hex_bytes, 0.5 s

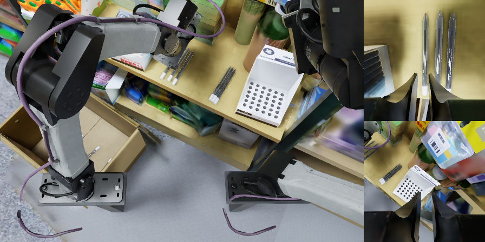R 196 342 295, -1 43 90, 92 -36 18, 15. L -29 671 478, 11 84 52, 87 17 -46, 16. Camera 1154, 1 92 39, 100 -1 0

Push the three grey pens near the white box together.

800800800800800800D509198CF80C65186E6EE6C8
